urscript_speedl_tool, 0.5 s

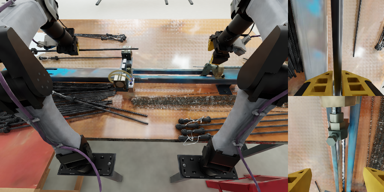R 300 343 487, -10 96 28, -6 27 -96, 63. L -318 335 522, -2 87 49, -3 -49 87, 7. Camera 551, -1 80 61, 100 1 0

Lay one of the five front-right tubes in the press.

speedl(in_tool([0.064, 0.018, 0.096, -0.22, -0.02, 0.04]), a=5) # right
rq_move(79) # right
speedl(in_tool([0.166, 0.005, 0.031, 0.09, -0.01, -0.01]), a=5) # left
rq_move(255) # left
